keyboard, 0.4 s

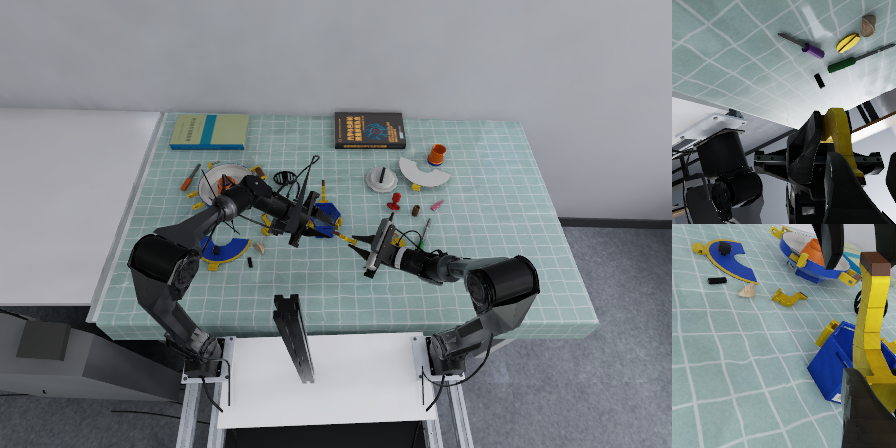R 65 827 448, -81 31 51, 38 -38 84, 18. L -12 784 463, 79 61 -8, 37 -38 85, 27. Camera 968, 1 85 52, 100 -2 0

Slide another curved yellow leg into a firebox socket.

R> x18 L> d11 f8 s1
